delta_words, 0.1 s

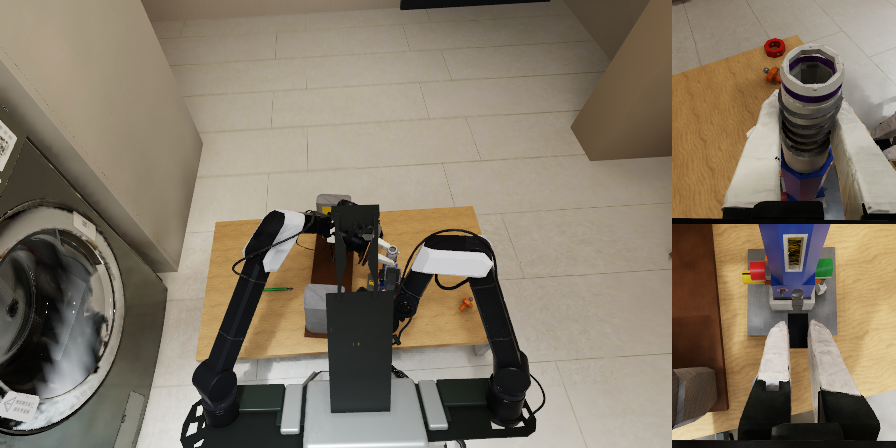R 115 993 428, 12 71 70, 98 1 -18, 12. L 126 918 506, 91 23 -35, -36 4 -93, 30. Camera 1439, -2 83 56, 100 3 0

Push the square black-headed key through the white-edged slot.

R right 0 tipaway 0 close 12 L down 4 tipaway 0 close 30
